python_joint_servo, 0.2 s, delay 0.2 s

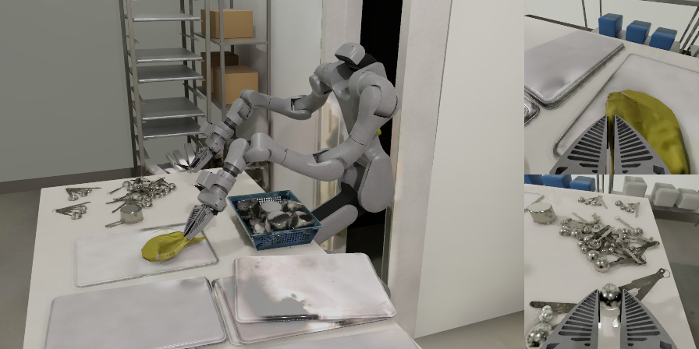R joints -90 -50 27 -123 62 -68 -11, 514 -433 78, 67 0 -74, 8 -99 7, 36. L joints 53 -18 3 -99 -23 59 56, 679 198 75, 66 32 -68, 46 -89 3, 9. Camera 969 1687 830, -32 -88 -34, -94 34 0
right.servo_j([-1.577, -0.881, 0.472, -2.142, 1.086, -1.185, -0.186])
right.gripper.move(0.036)
left.servo_j([0.922, -0.312, 0.055, -1.730, -0.395, 1.028, 0.981])
left.gripper.move(0.009)

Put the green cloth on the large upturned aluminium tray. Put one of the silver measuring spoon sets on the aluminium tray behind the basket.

right.servo_j([-1.514, -0.942, 0.385, -2.181, 1.258, -1.184, -0.337])
right.gripper.move(0.000)
left.servo_j([0.968, -0.280, 0.030, -1.836, -0.412, 1.081, 0.971])
left.gripper.move(0.000)
